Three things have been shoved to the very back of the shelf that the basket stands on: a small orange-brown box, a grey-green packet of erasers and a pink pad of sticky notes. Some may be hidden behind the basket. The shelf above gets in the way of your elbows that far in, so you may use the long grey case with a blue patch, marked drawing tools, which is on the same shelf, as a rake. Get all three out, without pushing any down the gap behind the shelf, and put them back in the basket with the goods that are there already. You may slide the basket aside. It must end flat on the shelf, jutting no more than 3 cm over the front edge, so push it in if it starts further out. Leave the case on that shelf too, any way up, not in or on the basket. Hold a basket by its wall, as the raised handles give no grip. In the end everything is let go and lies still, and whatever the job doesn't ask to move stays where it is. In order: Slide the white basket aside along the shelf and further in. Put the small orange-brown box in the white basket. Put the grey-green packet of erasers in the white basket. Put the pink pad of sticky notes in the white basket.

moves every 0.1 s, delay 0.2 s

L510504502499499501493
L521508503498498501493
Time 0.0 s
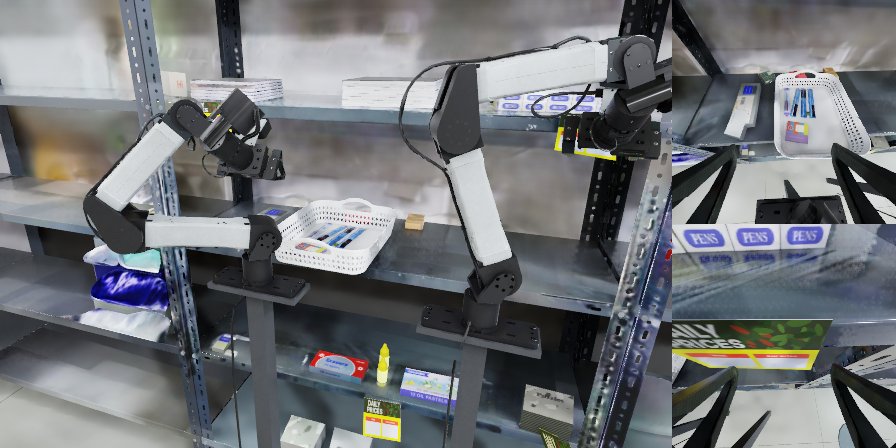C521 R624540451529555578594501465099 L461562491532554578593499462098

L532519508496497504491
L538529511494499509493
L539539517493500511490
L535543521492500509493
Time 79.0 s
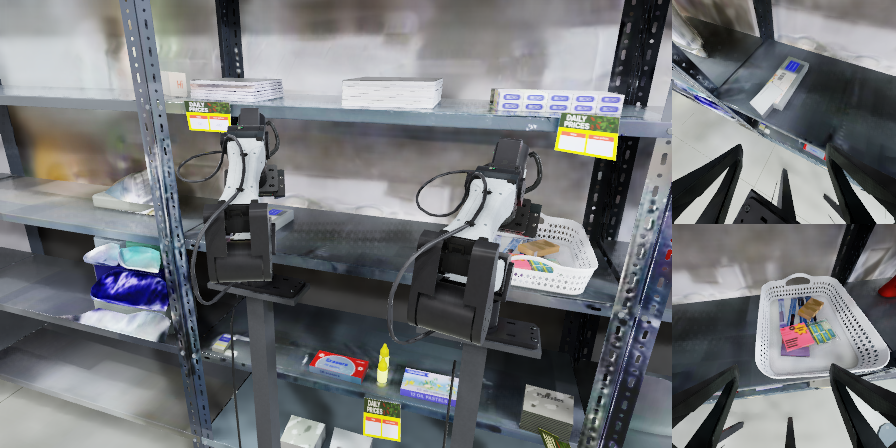C521 R588580465533553578591506458096 L455578500489565575599502513086

R502495499
R502495499
R501496500
R501497500
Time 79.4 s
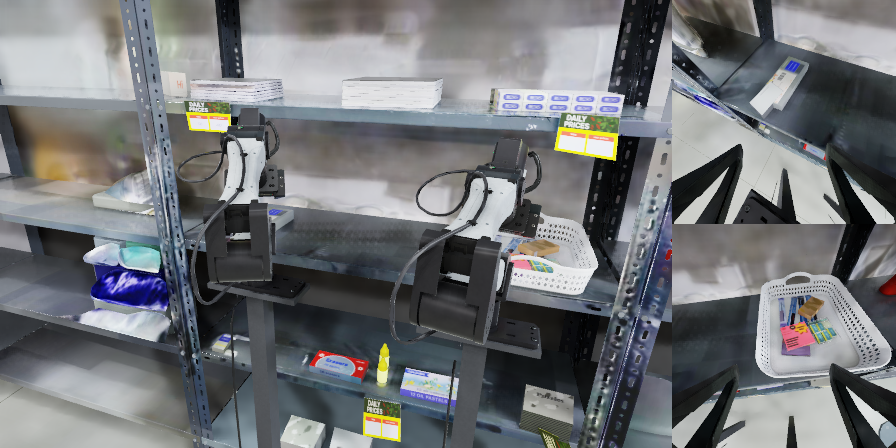C521 R588579465533554578590506457096 L455578500489565575599502513086

hold
hold
hold
hold
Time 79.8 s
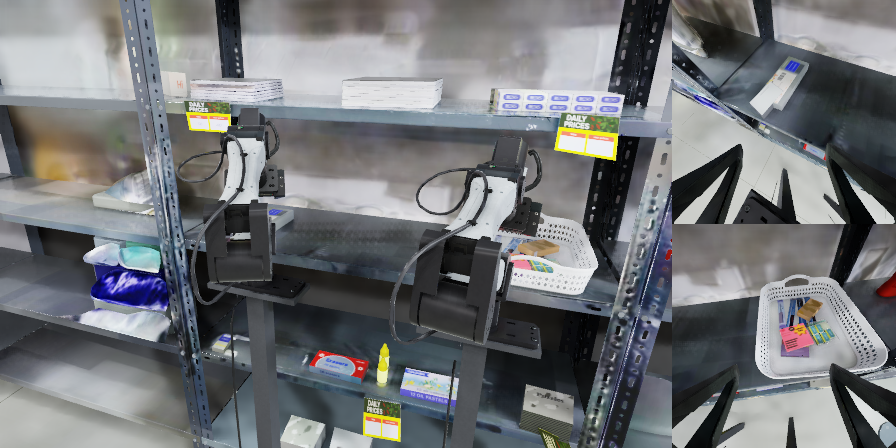C521 R588579465534553578590506457096 L455578500489565575599502513086

hold
hold
hold
hold
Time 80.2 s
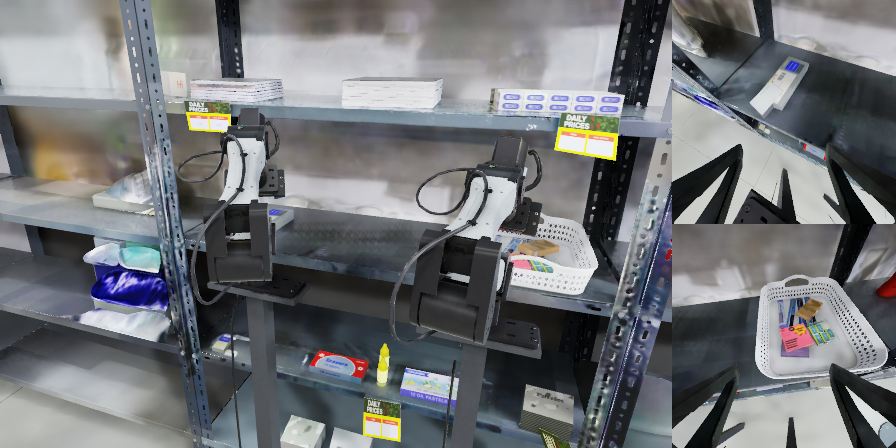C521 R588579465534553578590506457096 L455578500489565575599502513086

hold
hold
hold
hold
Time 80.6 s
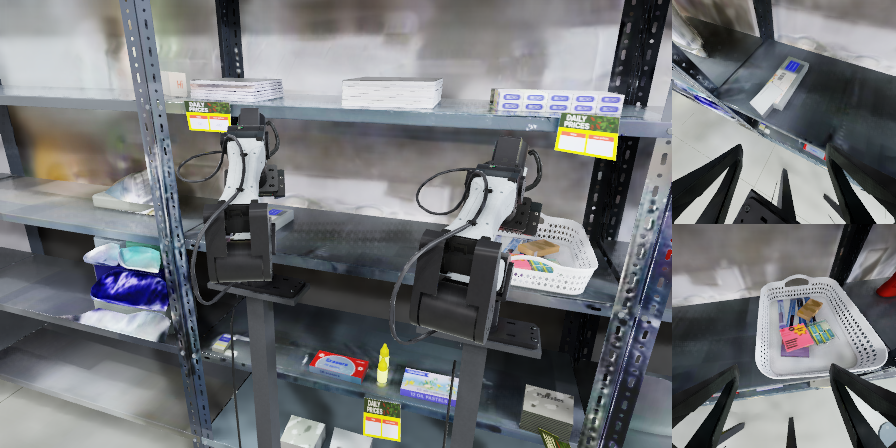C521 R588579465534553578590506457096 L455578500489565575599502513086

hold
hold
hold
hold
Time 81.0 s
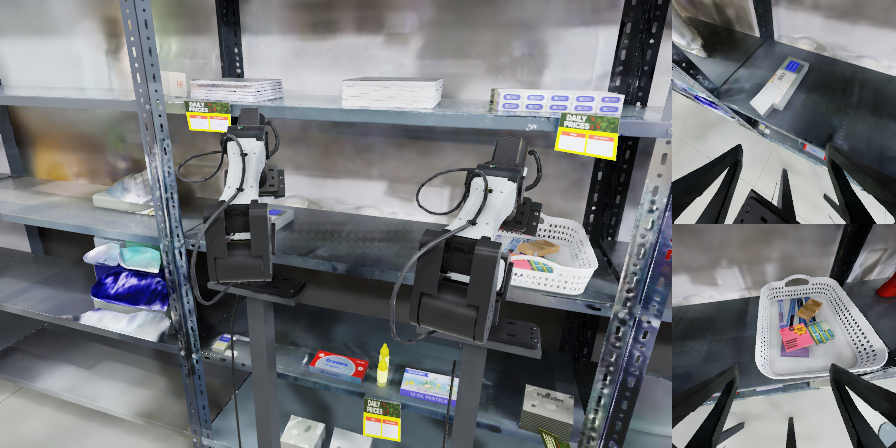C521 R588579465534553578590506457096 L455578500489565575599502513086

done
